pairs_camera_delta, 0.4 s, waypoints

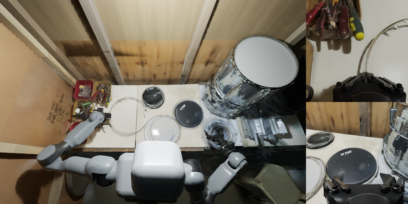R 439 207 1198, -28 -50 82, 94 -32 13, 89. L -389 105 1382, 3 -7 100, 100 5 -2, 6. Camera 1381, -1 -35 -94

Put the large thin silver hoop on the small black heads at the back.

L: position x=+4 y=-11 z=-13 rotation rx=+0.5 ry=+0.1 rz=+0.0 grip=-6
